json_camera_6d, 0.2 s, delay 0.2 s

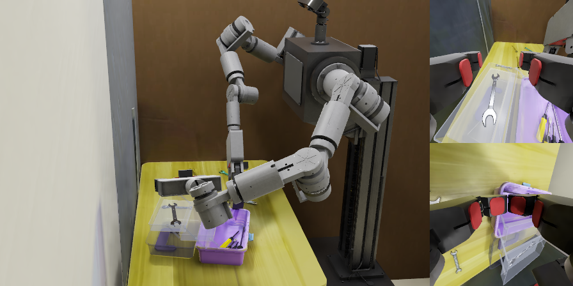R 78 248 1803, 3 97 -23, 4 -23 -97, 0. L -122 134 1726, -19 4 98, 98 -2 20, 106. Camera 911, 0 -94 -34
{"right": {"position": [0.078, 0.248, 1.803], "rotation": [0.999, -0.018, 0.050, 0.044, -0.230, -0.972], "gripper": 0.000}, "left": {"position": [-0.122, 0.134, 1.726], "rotation": [-0.027, -0.999, 0.034, 0.981, -0.019, 0.195], "gripper": 0.106}}

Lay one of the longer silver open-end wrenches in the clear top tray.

{"right": {"position": [0.078, 0.249, 1.803], "rotation": [0.999, -0.015, 0.050, 0.045, -0.229, -0.972], "gripper": 0.000}, "left": {"position": [-0.123, 0.136, 1.725], "rotation": [-0.031, -0.999, 0.034, 0.980, -0.023, 0.197], "gripper": 0.106}}
